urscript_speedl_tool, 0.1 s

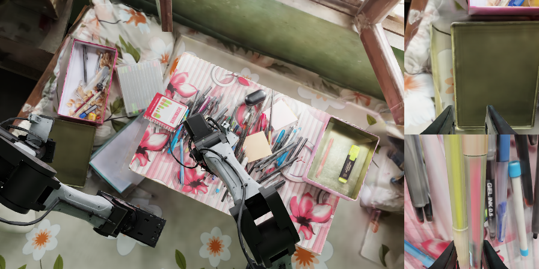R 23 1068 134, 0 100 -2, 80 -1 -60, 21. L -493 1106 195, -17 92 36, 96 24 -16, 27. Camera 1126, 0 98 20, 100 0 0

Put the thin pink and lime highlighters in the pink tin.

speedl(in_tool([0.120, 0.185, -0.085, -0.01, -0.02, -0.02]), a=5) # right
rq_move(255) # right
speedl(in_tool([0.000, 0.000, 0.000, 0.00, 0.00, 0.00]), a=5) # left
rq_move(182) # left
